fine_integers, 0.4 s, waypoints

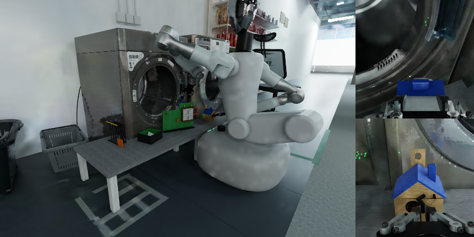R 327 -262 297, 94 1 -34, 2 -100 0, 9. L 429 56 472, 58 -21 -79, -33 -94 0, 54. Camera -569 1156 758, 67 -68 -29, -71 -70 1
32671,-26200,29690,-25666,-206,-17966,940,42851,5586,47161,28265,-4854,9773,5368

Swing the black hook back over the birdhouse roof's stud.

32666,-26683,30094,-24006,1902,-16717,336,42843,5587,47143,28263,-4868,9775,5370
